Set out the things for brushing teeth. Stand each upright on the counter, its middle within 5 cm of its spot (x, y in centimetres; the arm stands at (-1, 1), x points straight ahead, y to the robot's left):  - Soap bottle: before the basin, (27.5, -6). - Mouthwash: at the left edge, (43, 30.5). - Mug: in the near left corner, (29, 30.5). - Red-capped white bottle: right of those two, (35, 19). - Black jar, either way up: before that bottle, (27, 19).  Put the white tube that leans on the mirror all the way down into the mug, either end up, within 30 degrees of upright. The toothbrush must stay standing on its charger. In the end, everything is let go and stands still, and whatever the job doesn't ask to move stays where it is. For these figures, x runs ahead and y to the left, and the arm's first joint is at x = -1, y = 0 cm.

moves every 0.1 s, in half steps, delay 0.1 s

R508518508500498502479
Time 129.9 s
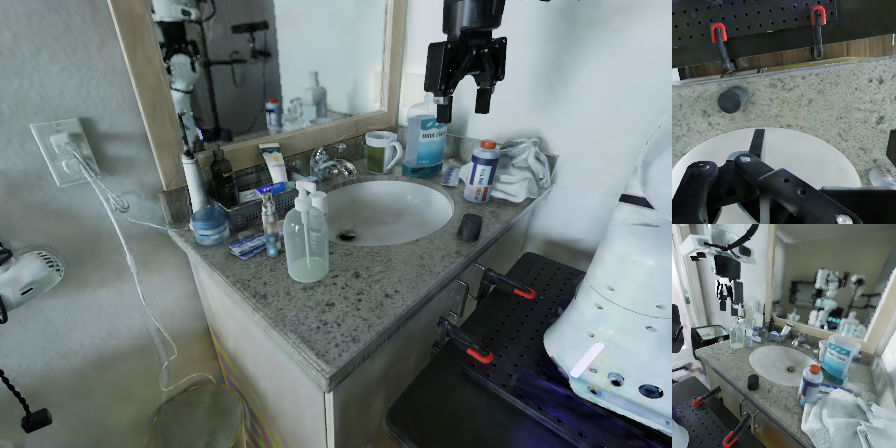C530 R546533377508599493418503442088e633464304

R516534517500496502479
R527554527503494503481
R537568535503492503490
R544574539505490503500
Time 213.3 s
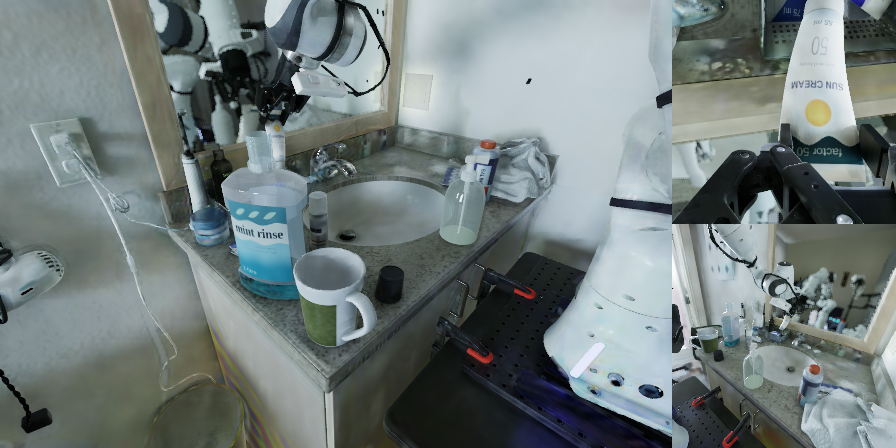C530 R457549458452583528430483431053e563462359

R497502503
R497502503
R497502503
R497502503
R497502503
R497502503
R497502503
R497502503
R497502503
hold
hold
R497498503
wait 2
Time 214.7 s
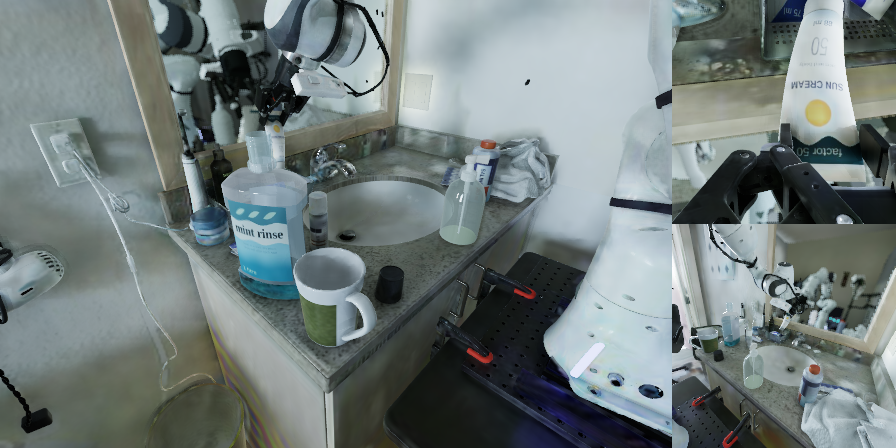C530 R457549458452583528430483431053e563462359

hold
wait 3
R514494482502502500490
R529488465
R544478443502506498490
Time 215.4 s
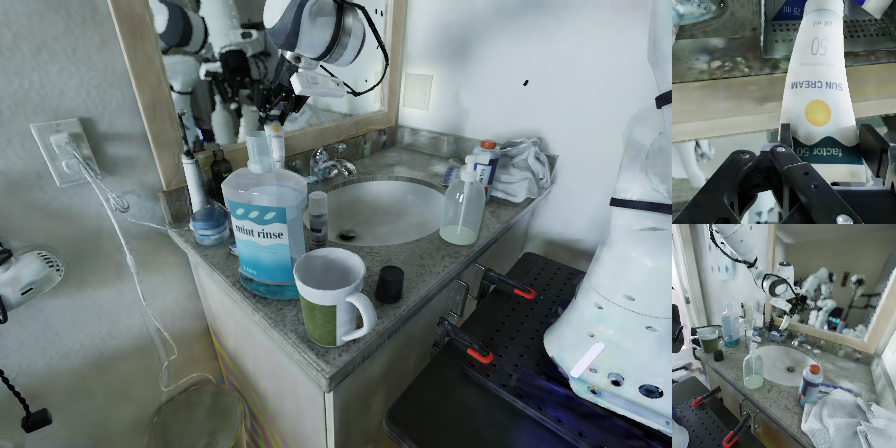C530 R457549458453583528430484430053e563462358

R560470421502510500490
R569464406502512502490
R573464397500510502490
R576466394501510504490
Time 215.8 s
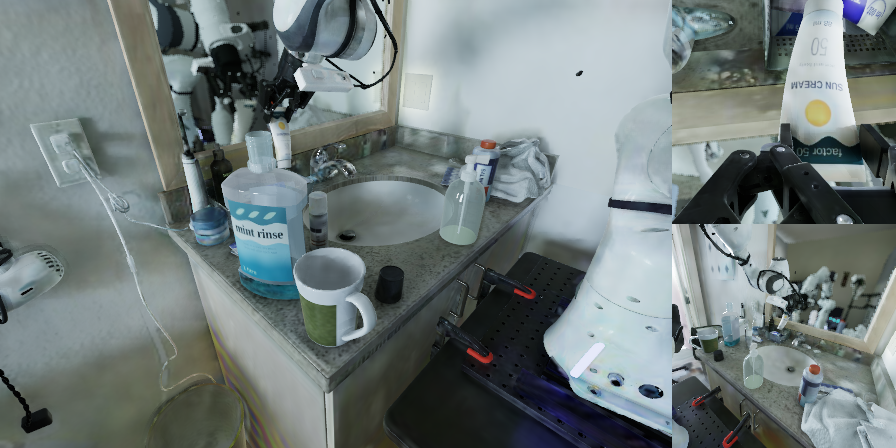C530 R462546452457584531428488432053e570458354

R576468394499510504490
R576468394499510506490
R574468391499508506490
R569468390499508506490
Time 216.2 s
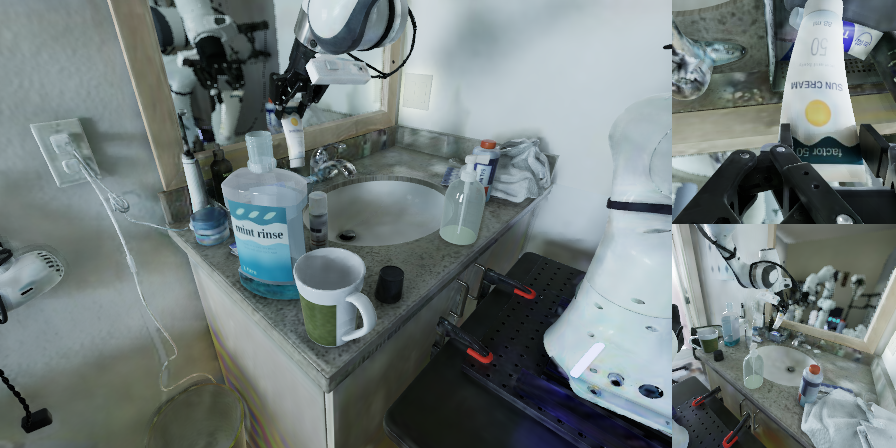C530 R472542441460585535424492435053e584452350

R566468386497508507490
R566470384497508505490
R567468388498508502490
R567470388500508502490
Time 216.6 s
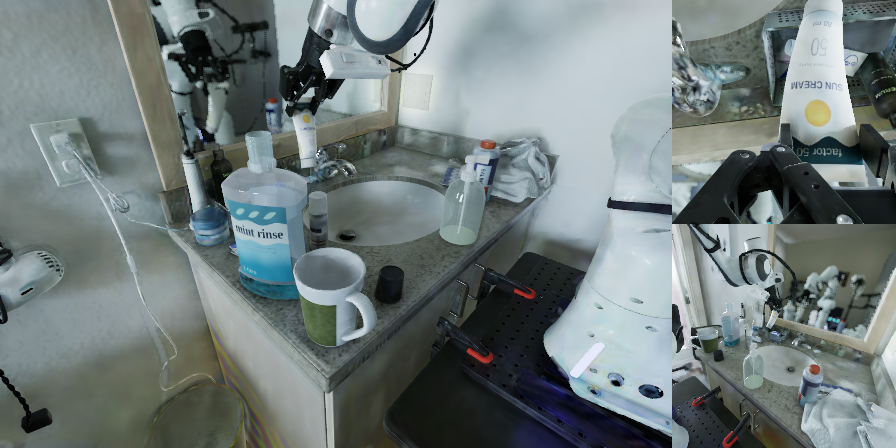C530 R479537429462584538422492438053e599450346

R565470389500508502490
R563472389500510502490
R563474391502510502490
R561474392504510501490
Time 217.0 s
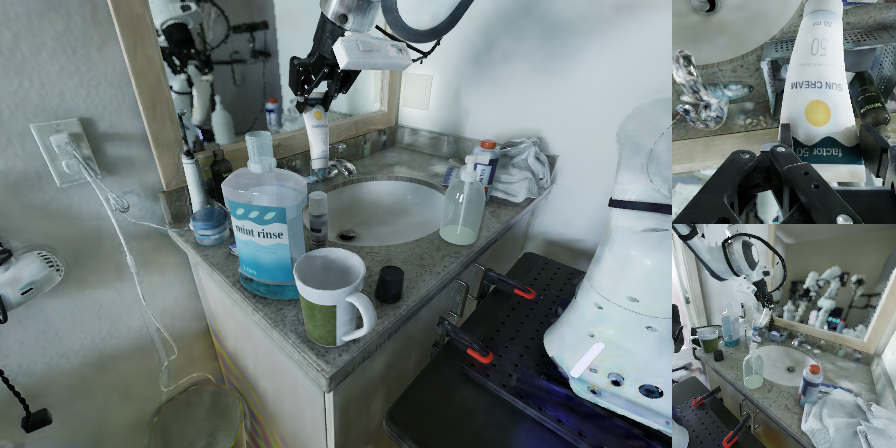C530 R487533414465585540419494442053e613450339

R560476392504510501490
R556478393504512501490
R554480393504512499490
R548484395504510501490
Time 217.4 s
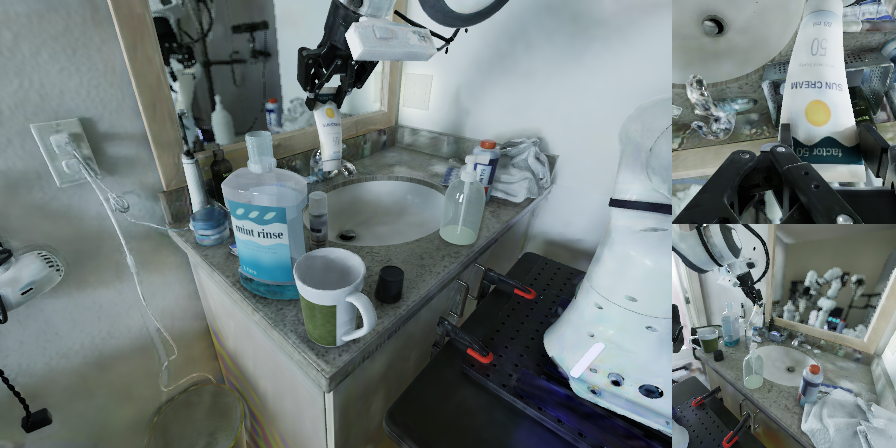C530 R493529402468585542416496445053e622452333

R543486394504510501490e572530447
R537490393504508501490e563530453
R532492390502508502490
R527494391502508502490
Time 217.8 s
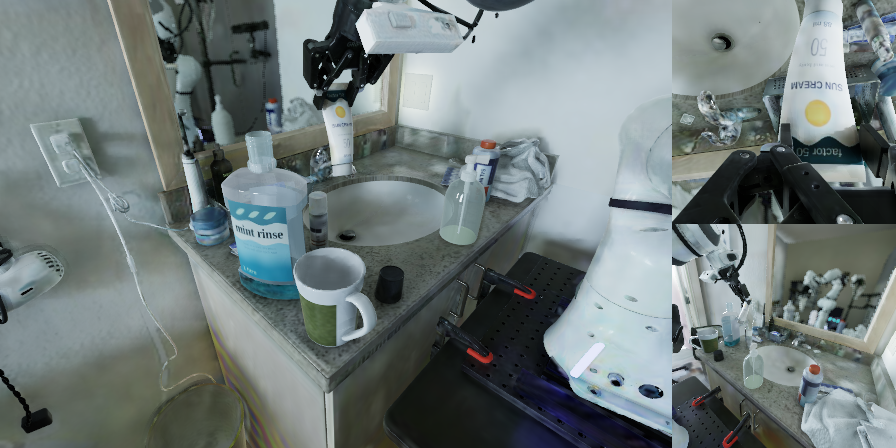C530 R497526387471584546414499448053e630455327

R520498391502508502490
R510502389500508502490
R501506389500508502490
R492508391500510500490
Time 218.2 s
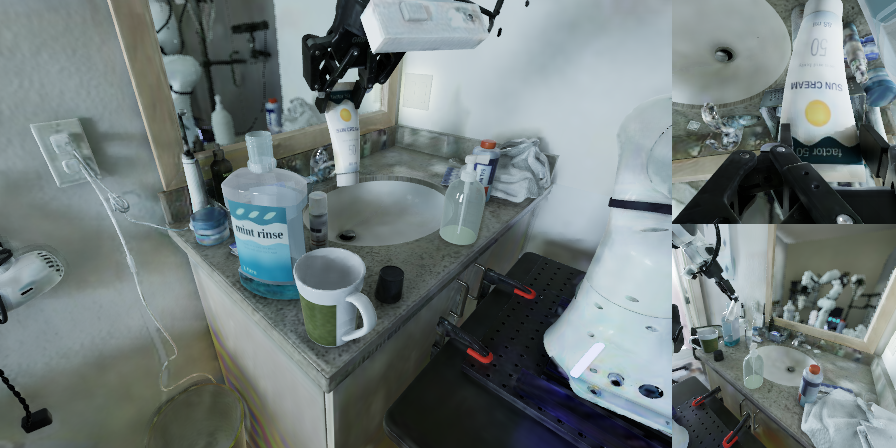C530 R498525373473583548413500451053e633457324

R482508393500510500490
R473514398502512498490
R466520403502512498490
R471522427500510498490
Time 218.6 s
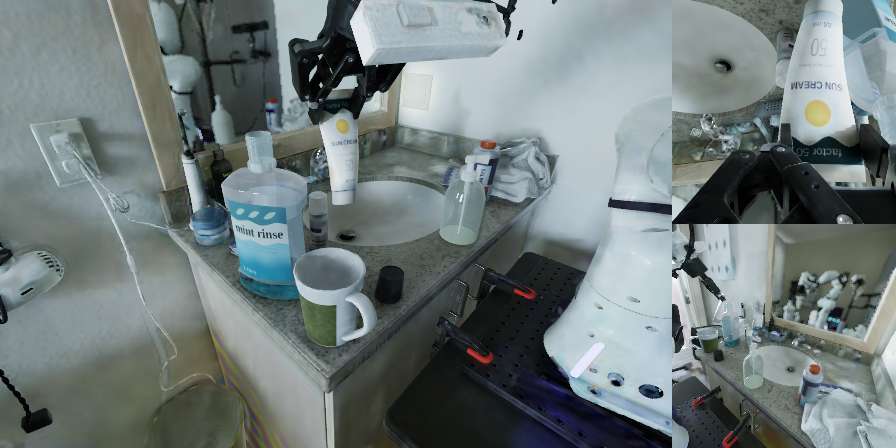C530 R496526357476582552410502456053e631457322

R474530440498506498490
R479536452496506499490
R484536456
R487534460
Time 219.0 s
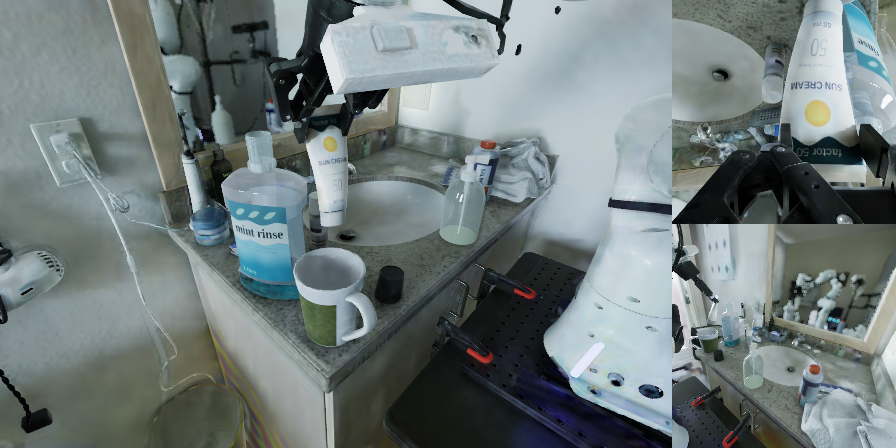C530 R493530350478582552410503458053e625454322

R489526468
R492524475
R493522479
R494522481
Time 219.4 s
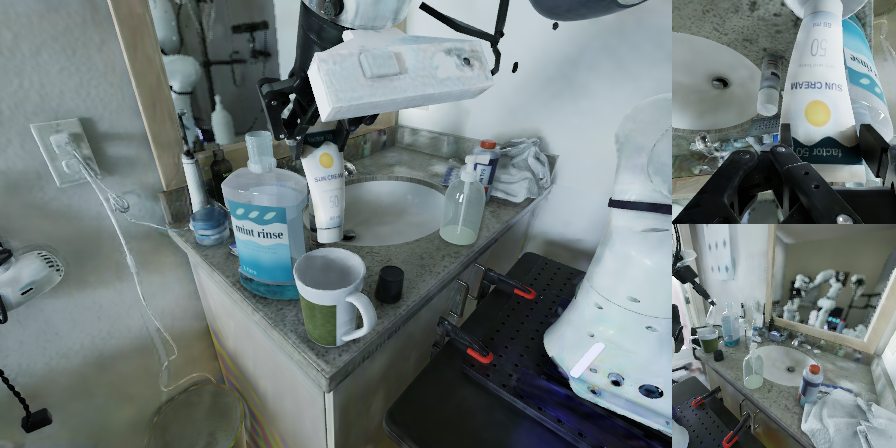C530 R492533348480583552409504458053e623454322

R494524483
R492526483
R493526485
R493522487
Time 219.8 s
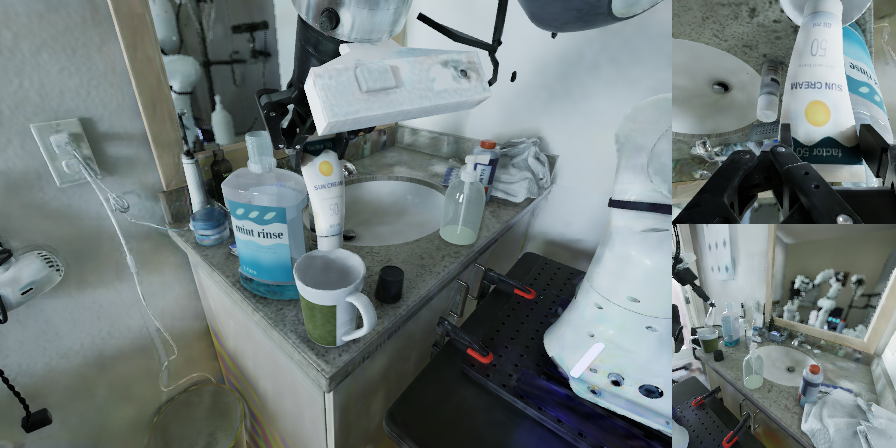C530 R492535347481583552409504459053e621453322

R496516491
R496512493
R496510493
R496510493501498506490
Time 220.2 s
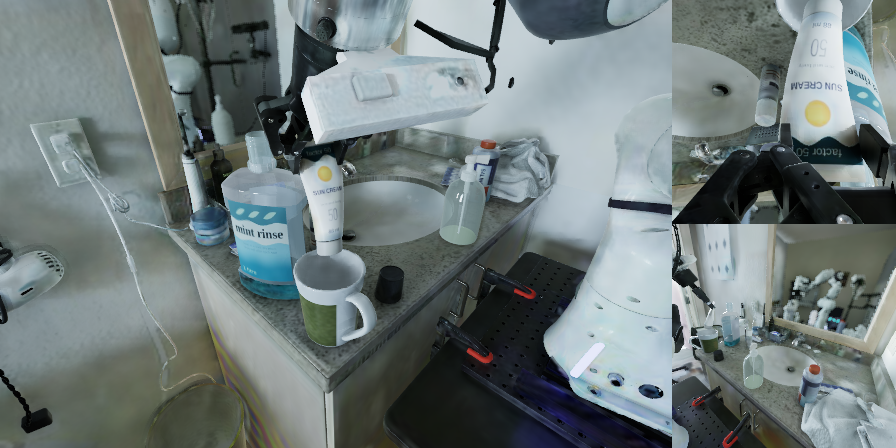C530 R491536347481584551409505459053e620453322

R496510493501498506490
R499508494
R502506500
hold
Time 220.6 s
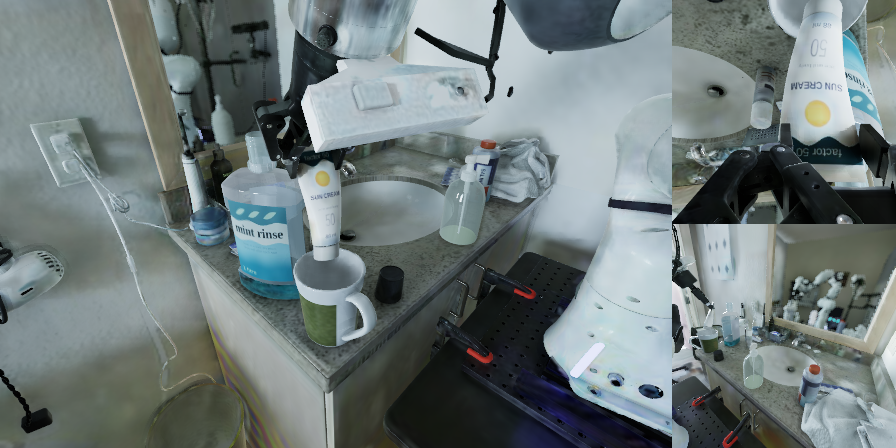C530 R491538345479583551409503458053e620453322

R503498503
R502496502
R502494502
R502496500
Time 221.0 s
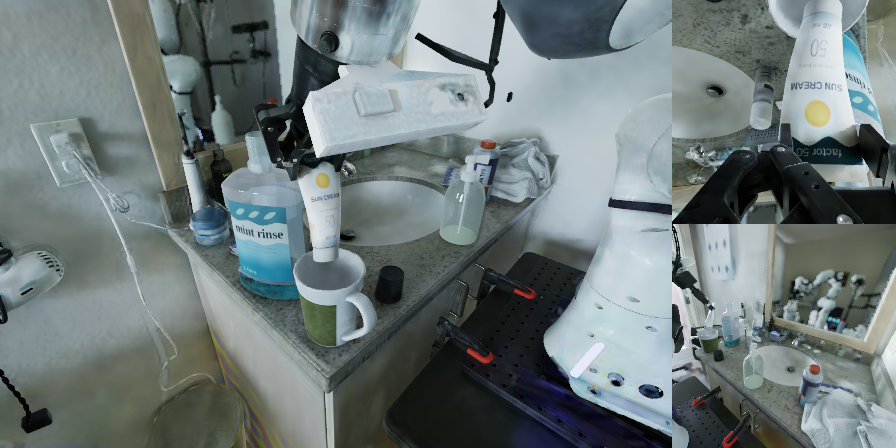C530 R491538346479583552409503458053e621453322

hold
hold
hold
hold
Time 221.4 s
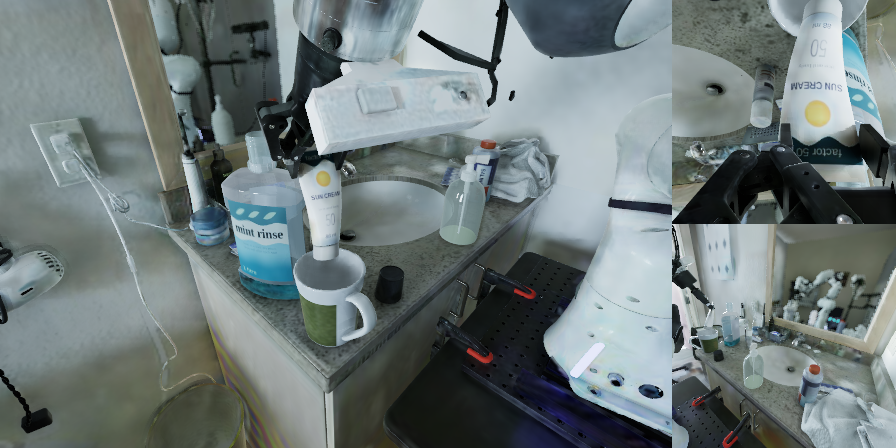C530 R491537346478583552409502458053e621453322

hold
R500520498
R502538498
R501556496498500498490
R499568494
R497574495495500497490
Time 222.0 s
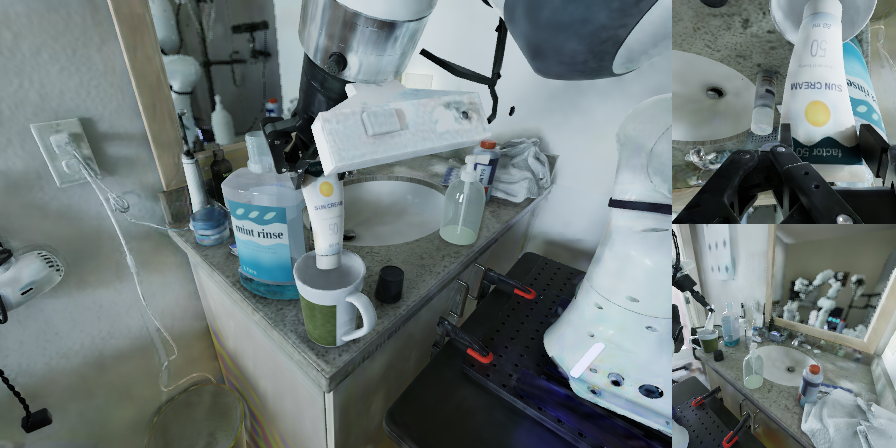C530 R492543345478583552409503458053e620453321

R495576495
R494576493
R494572493496502499490
R494554493
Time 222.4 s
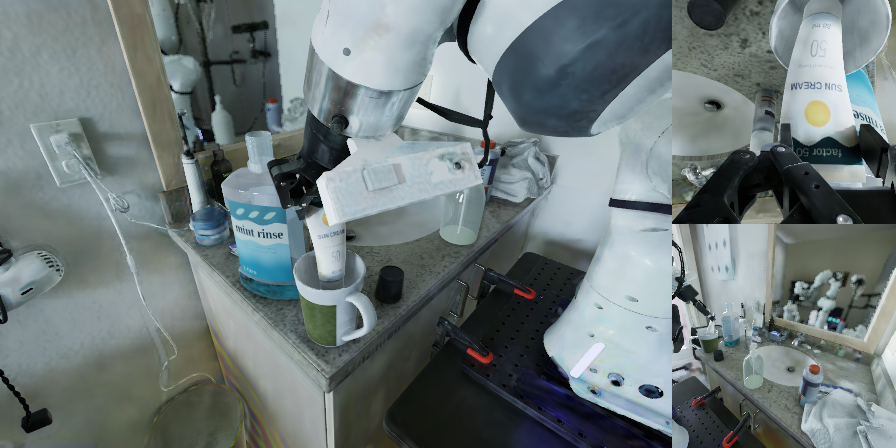C530 R492552345479583551409503458053e616452322

R494546493
R492540494
R492532494
R495532495
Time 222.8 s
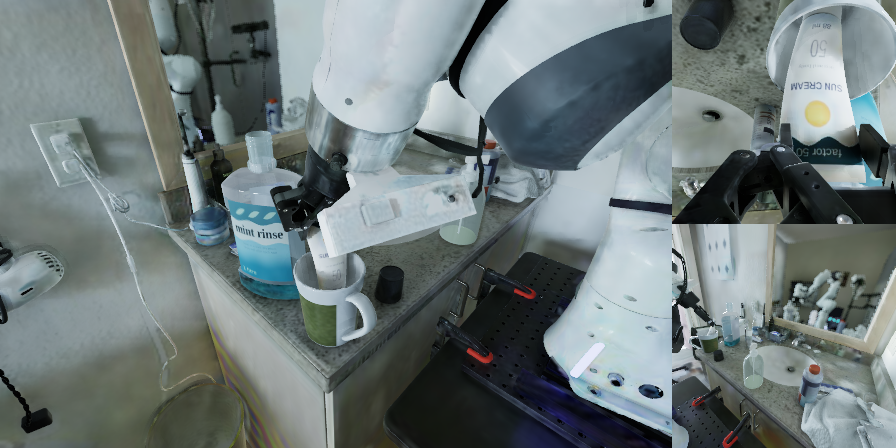C530 R492559345479584550409503458053e612451322

R495528495
R495528495
R495522495
R495522495
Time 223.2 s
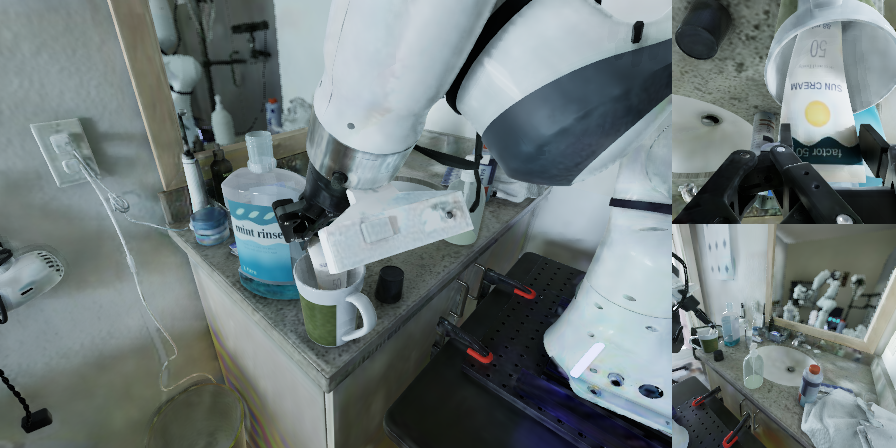C530 R492562344479584550409503458053e610451322

R495522495
R495524495
R495520495
R493516495
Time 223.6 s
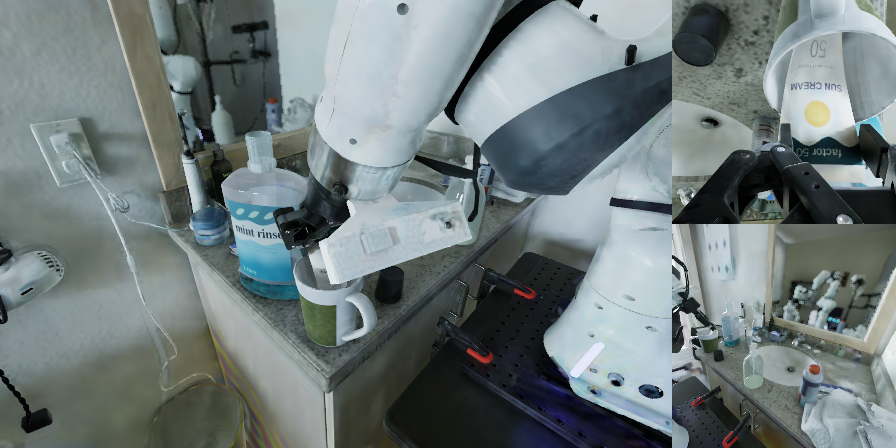C530 R493565344479584550409503458053e608451323

R493510495
R493508497
R493506497
R493506495
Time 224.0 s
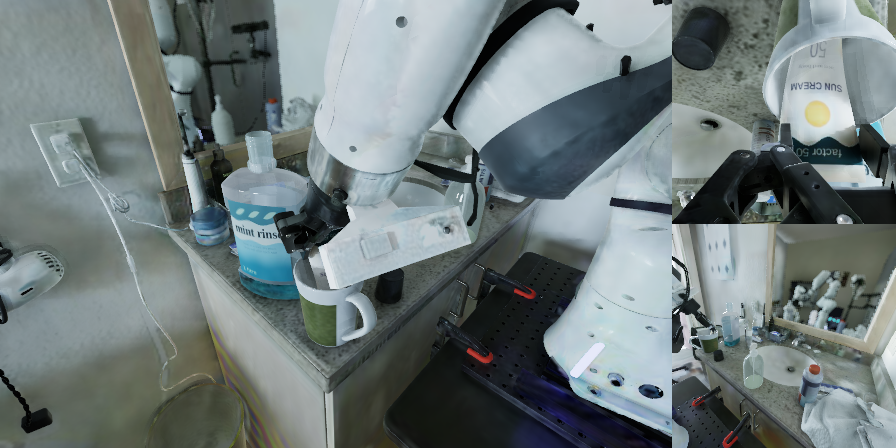C530 R492566344479584550409503458053e607451323

R495504495
R495502497498500498526
R496500499498500498526
R496498499498500500526
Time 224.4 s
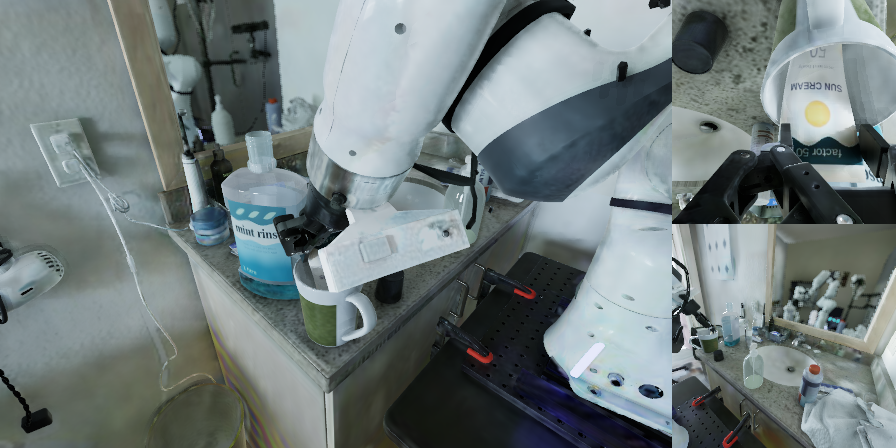C530 R492567344480584550409503458056e607451323

R496498499498500500519
R498500500500500498511
hold
hold
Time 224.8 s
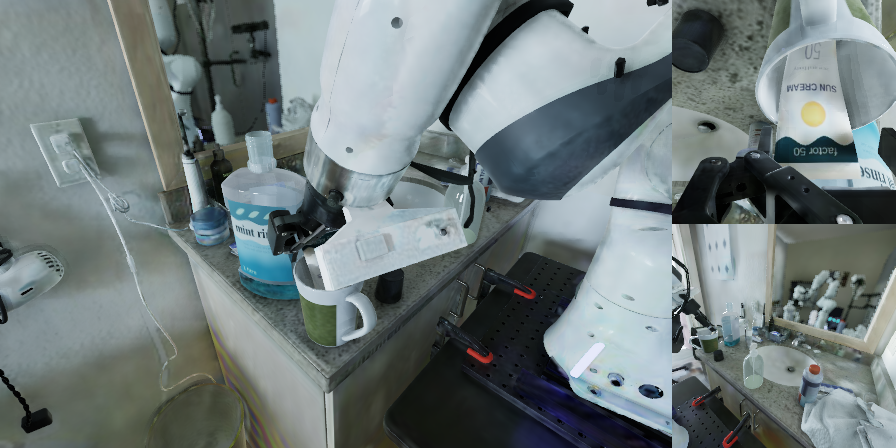C530 R491566344479584549409502458079e606451323

hold
hold
hold
hold
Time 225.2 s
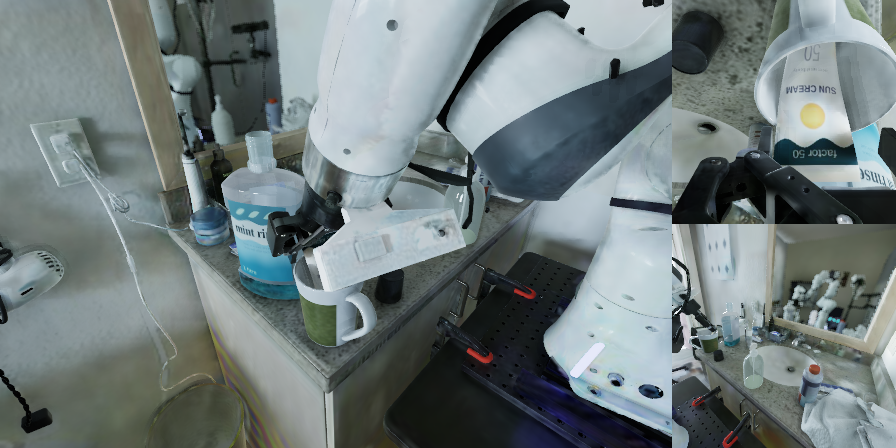C530 R491567344480585549409502459079e606450323

hold
hold
hold
hold
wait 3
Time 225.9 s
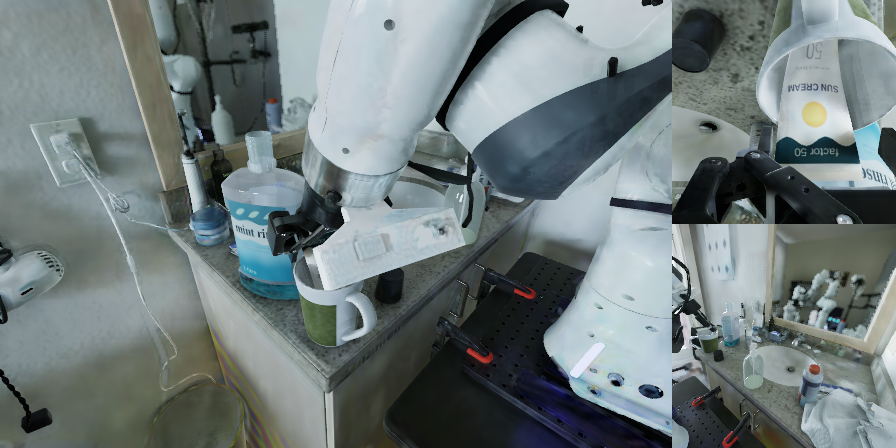C530 R492567344480585550409503458079e606450323

R505478493
R507456486
R510434481
R514416478
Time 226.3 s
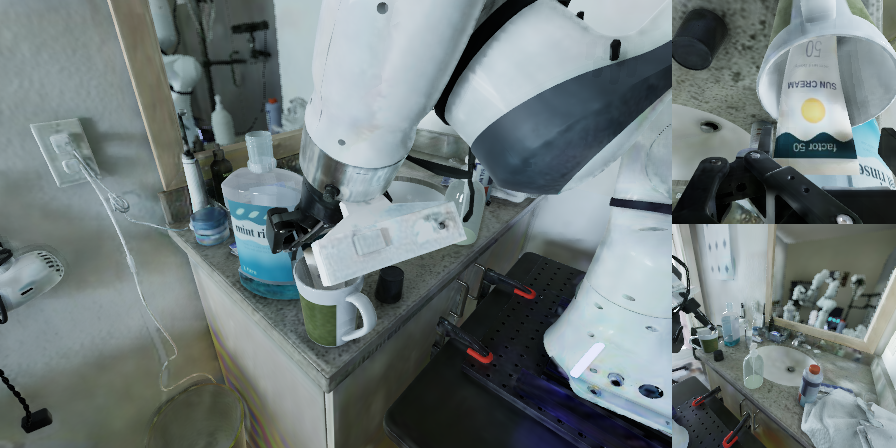C530 R492564343481585549409504459079e608451323

R531418499498498502510
R545426518498498502510
R561442542494496499508
R574458555491494498500
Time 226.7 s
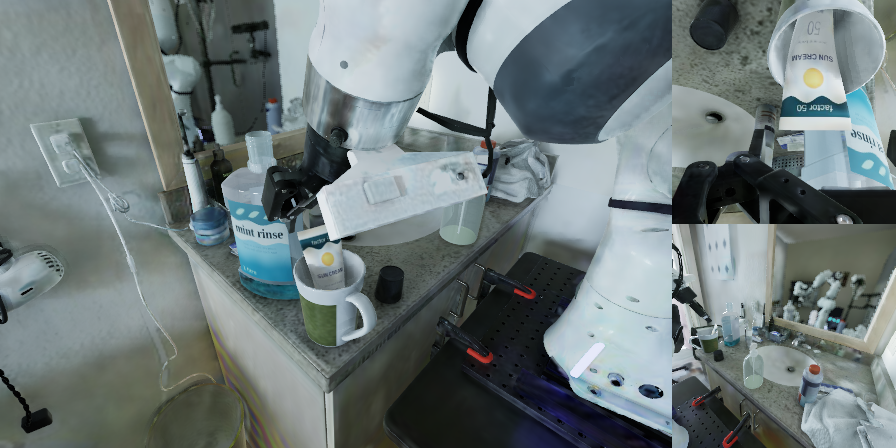C530 R495552344482586548409504458088e618452323

R582472563491492498500
R585480565491492498500
R584484563492492500500
R584486561492492500500
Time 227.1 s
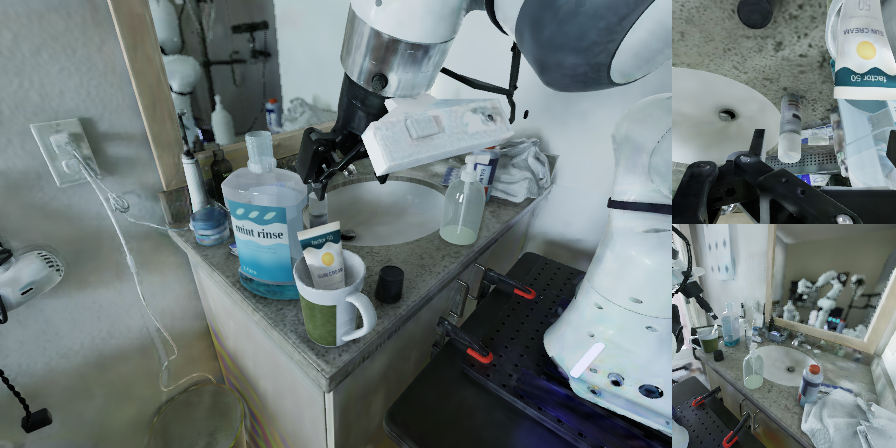C530 R503548353483588544411505455088e629455324

R582488561492492500500
R581490559490494500500
R579492560489494498500
R579492558489492498500
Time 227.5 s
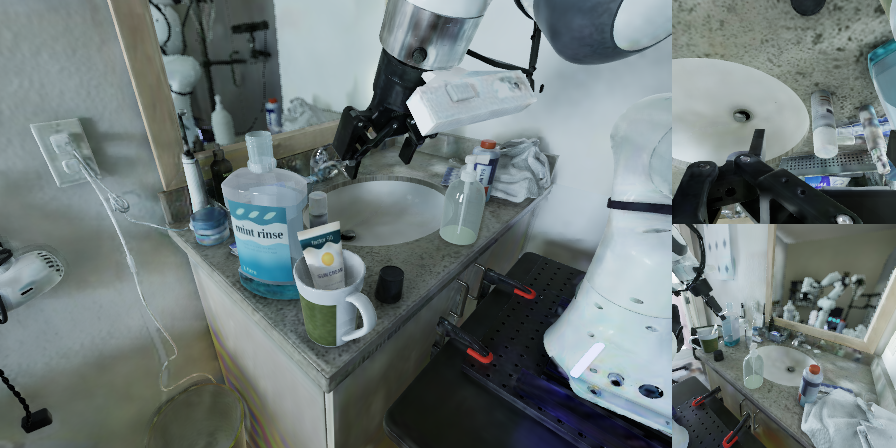C530 R514545364484591539412506452088e641461325

R577494558492492500500
R575494561492494500500
R575496567494494501500
R574496571496494501500
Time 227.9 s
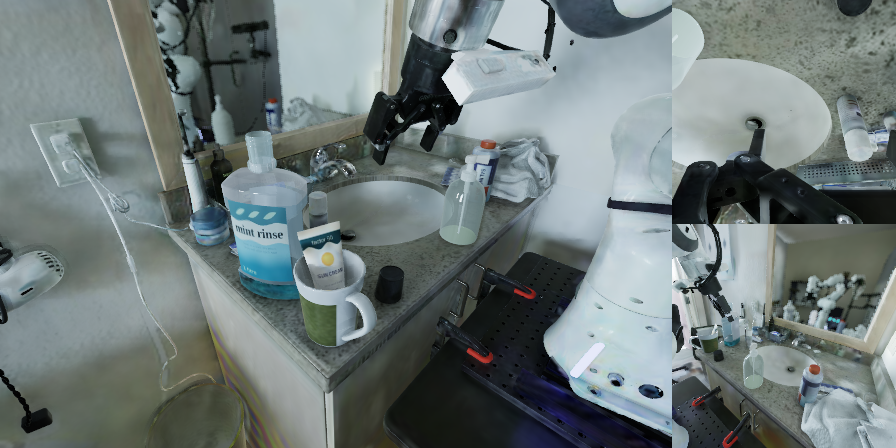C530 R524544372486593533414505449088e650467326

R574496573496494501500
R574498571498494498500
R574498571498494498500
R572500572495494497500
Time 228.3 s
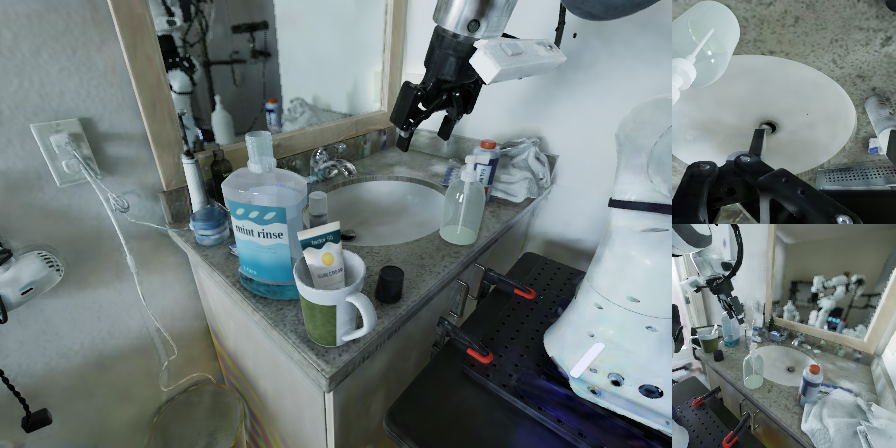C530 R534543383486595528416504446088e656472324

R570500572495494497500
R570500572495494497500
R568496575495494497500
R567494577495494495500
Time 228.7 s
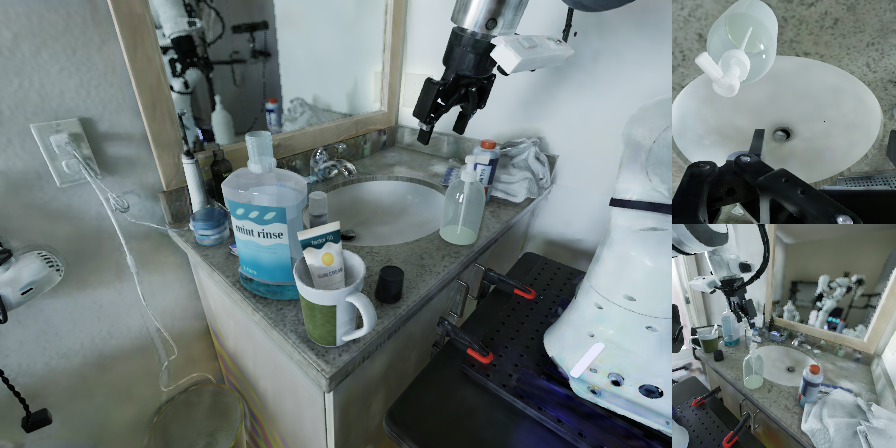C530 R544544393488597522418503443088e659475322

R567494577495494495500
R565496578495494495500
R565498579494494493500
R566500581494496493500
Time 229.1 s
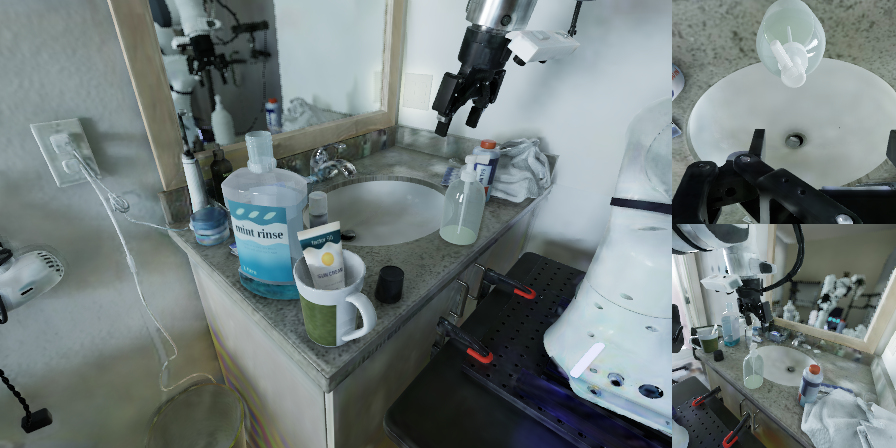C530 R554543403489598517421501439088e660476322

R564502584496496491500
R564502584496496491500
R564504584496496491500
R567504585496496491500
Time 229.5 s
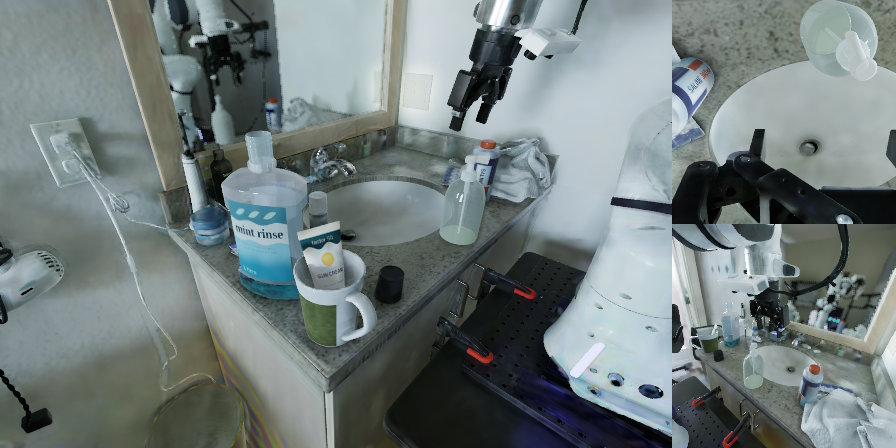C530 R564544415491599511423500436088e658474324

R567504585496494491500
R567506585495494489500
R565506586493494489500
R563506586493494489500
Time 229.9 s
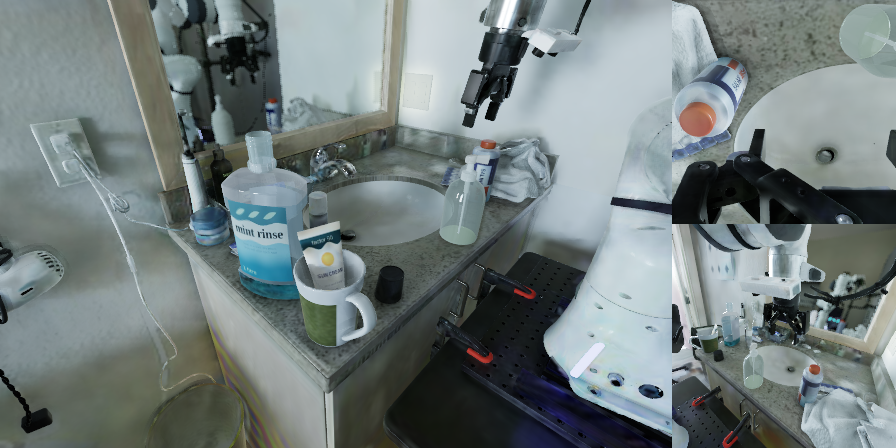C530 R573545424493599507425499434088e655471328

R561508587491492488500
R556510582491492486500
R539506565493494487500e454462551
R532508558497496488500e460468542
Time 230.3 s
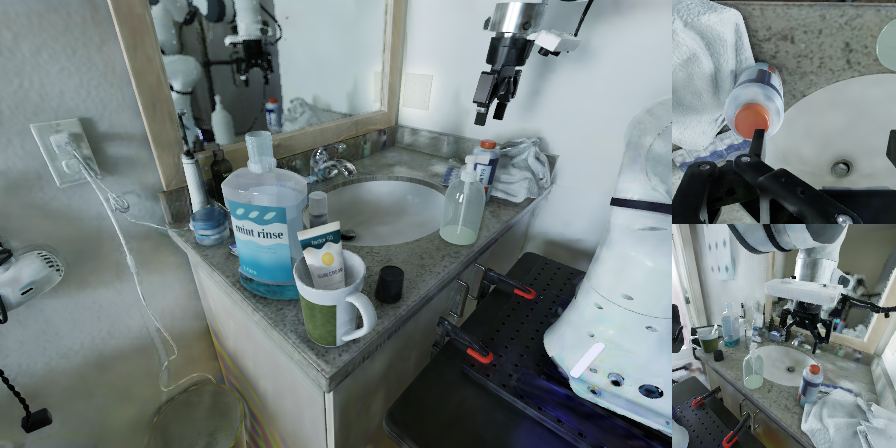C530 R582548435496600501428498431088e651467334

R526510550500498492500
R522512544
R520510541
R512506536
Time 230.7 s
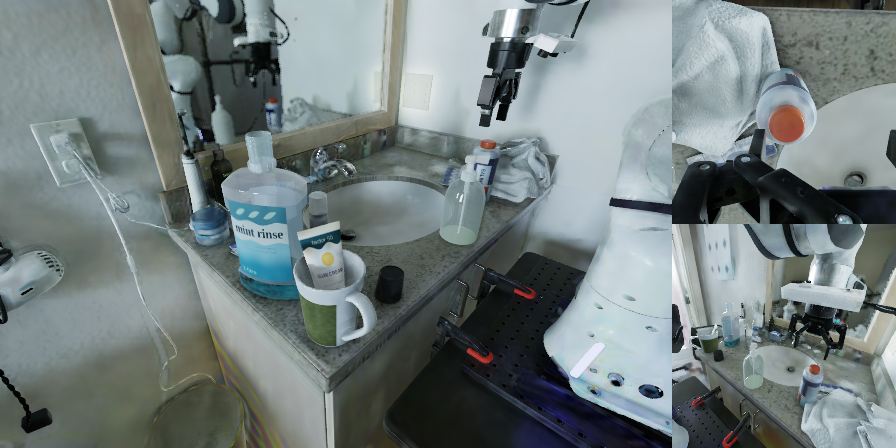C530 R588550440500600498429499430088e647464338

R506508534
R501510531
R498514529506500501500
R498516527506500501500
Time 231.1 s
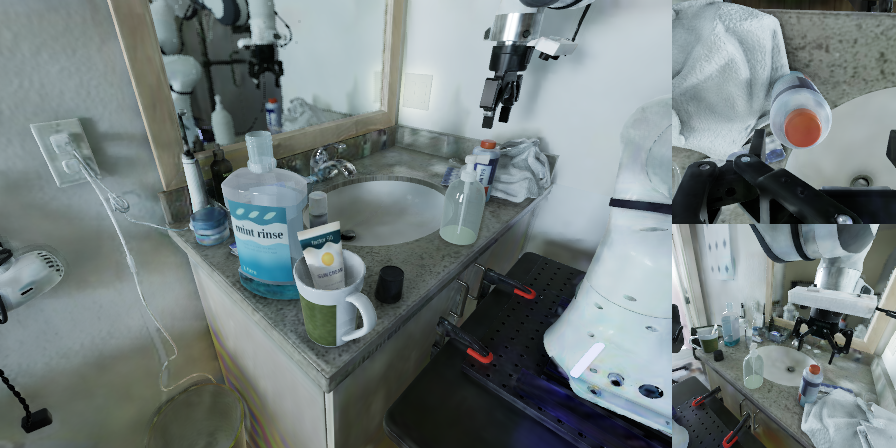C530 R590551442500600497429498430088e646463339

R500516527506500501500
R498512527506500501500
R497506523508500500500
R495502522508500500500
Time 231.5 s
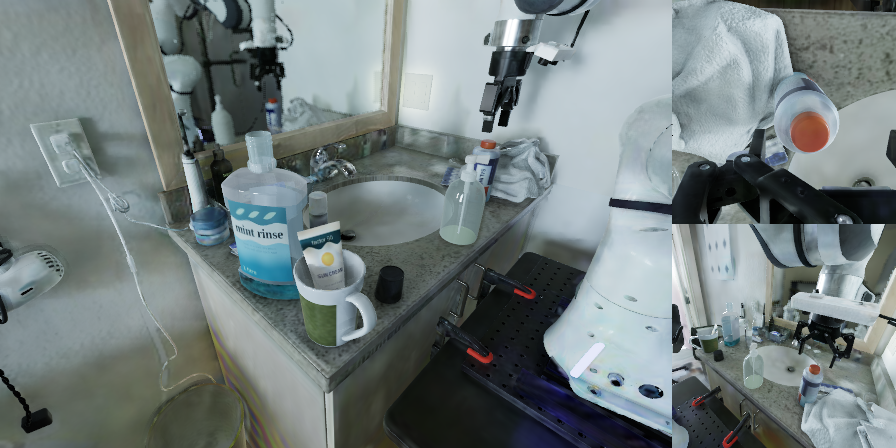C530 R591554443500600496429497430088e646463341

R495500522508500500500
R494500520508500500500
R494500520508502500500
R495500515506502501500
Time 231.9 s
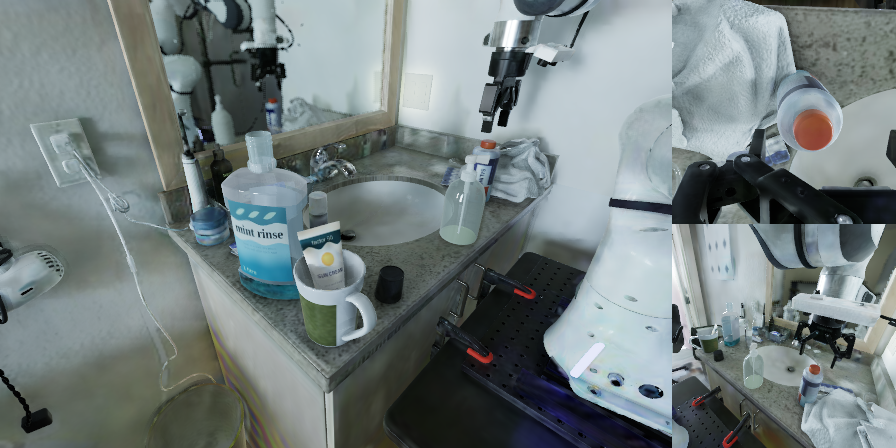C530 R591554444500600498429498429088e645463341

R496500509
R497500505
hold
hold
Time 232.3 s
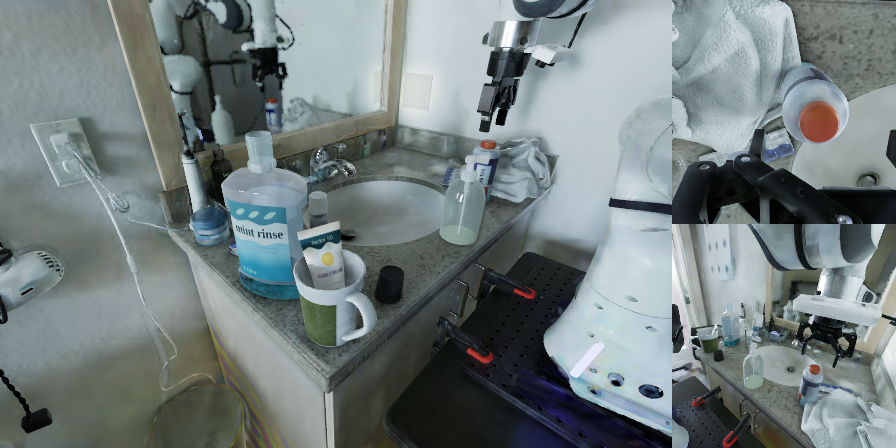C530 R590554446500600500429500429088e645463341

hold
hold
hold
hold
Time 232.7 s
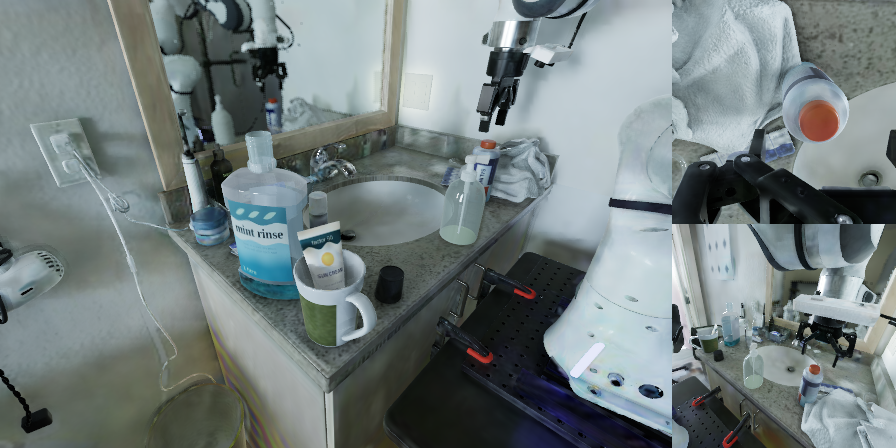C530 R590554446500600500429500430088e645463341

hold
R500516498
R499534496
R499550496
R499562494
R498564492
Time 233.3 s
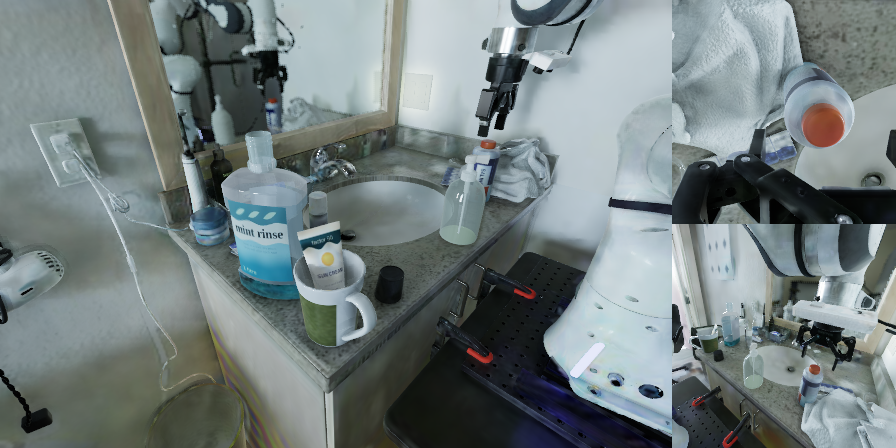C530 R590558446500600500428500430088e645463342

R499564494
R499554494
R499546494
R499538496
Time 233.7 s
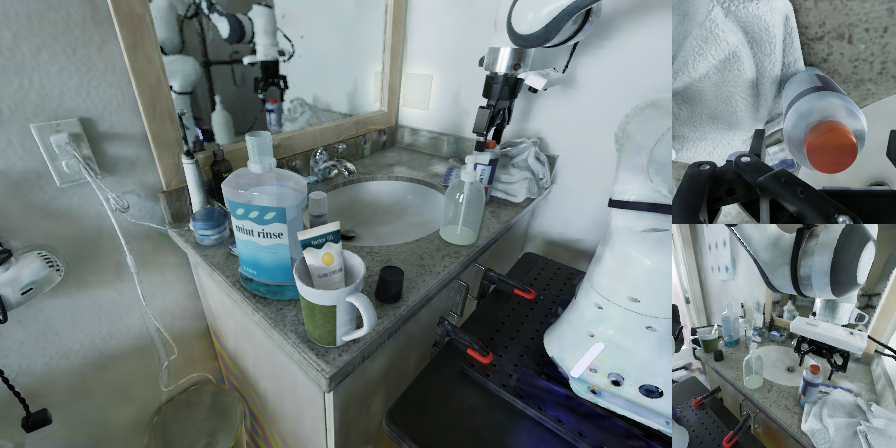C530 R590566446499600500429500430088e644462345

R499536496
R501526496
R501518496
R501510496500500498460
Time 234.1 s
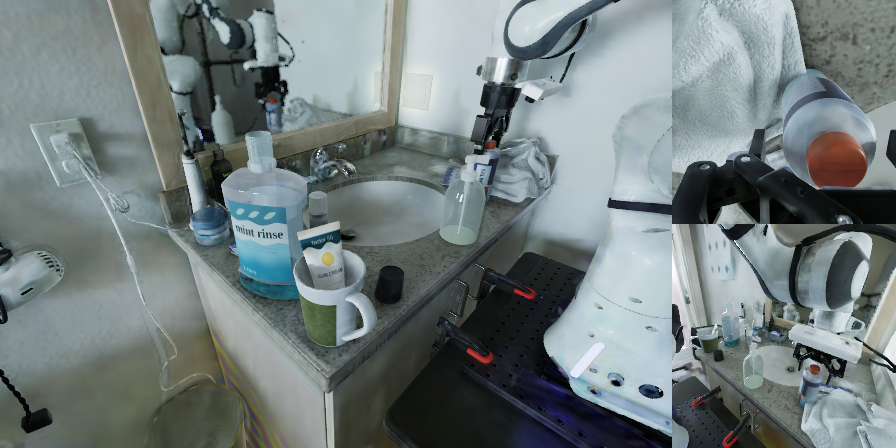C530 R590570446500600500429500430088e643462346

R501506496500500500460
R501506496500500500460
R501506496500500500460
R501506496500500500460
